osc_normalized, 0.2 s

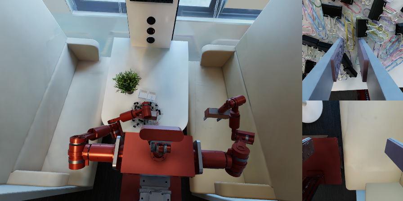R 331 -419 90, 4 0 -100, -2 -100 0, 94. L 316 76 15, 0 0 -100, -7 -100 0, 18. Camera -105 40 1201, 46 0 -89, 5 -100 2

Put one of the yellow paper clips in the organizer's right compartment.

[0.000, 0.000, 0.000, 0.000, 0.000, 0.000, -1.00, 0.001, -0.002, -0.009, 0.000, 0.000, 0.000, 0.64]
